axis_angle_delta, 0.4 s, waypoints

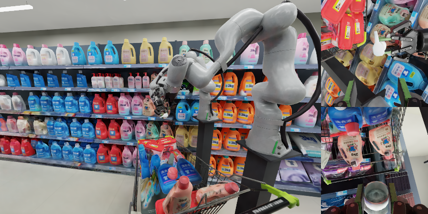R 469 -169 1098, -16 81 -56, -98 -9 16, 36. L 489 -17 1235, -9 -68 -73, 15 -73 67, 61. Camera 734 706 1394, -24 -94 -23, -97 25 0

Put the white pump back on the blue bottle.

right position: 1.6 0.9 3.4; rotation: 0.51 0.21 -0.83 11.0; gripper: 0.0
left position: 1.2 -6.6 -4.1; rotation: -0.68 0.73 -0.05 8.1; gripper: 6.0
